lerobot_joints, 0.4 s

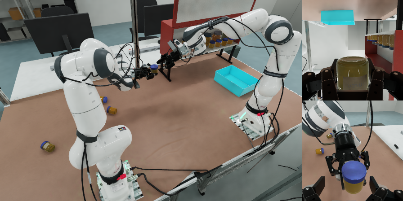R joints 25 7 20 -117 85 154 -107, 475 21 349, 17 85 -50, 98 -20 0, 88. L joints 7 19 -37 -121 -99 127 -40, 493 41 296, 3 -98 -19, 100 3 1, 53. Camera -399 491 950, 66 -31 -69, -42 -91 1
{"right_j1.pos": 25.1, "right_j2.pos": 7.5, "right_j3.pos": 20.2, "right_j4.pos": -117.2, "right_j5.pos": 85.2, "right_j6.pos": 154.2, "right_j7.pos": -106.8, "right_grip.pos": 100, "left_j1.pos": 7.4, "left_j2.pos": 19.5, "left_j3.pos": -37.3, "left_j4.pos": -121.4, "left_j5.pos": -98.7, "left_j6.pos": 126.7, "left_j7.pos": -39.6, "left_grip.pos": 60}

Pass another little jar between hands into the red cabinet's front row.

{"right_j1.pos": 27.4, "right_j2.pos": 14.9, "right_j3.pos": 20.6, "right_j4.pos": -109.8, "right_j5.pos": 83.4, "right_j6.pos": 158.2, "right_j7.pos": -105.5, "right_grip.pos": 100, "left_j1.pos": 7.4, "left_j2.pos": 19.5, "left_j3.pos": -37.3, "left_j4.pos": -121.4, "left_j5.pos": -98.7, "left_j6.pos": 126.7, "left_j7.pos": -39.6, "left_grip.pos": 13}
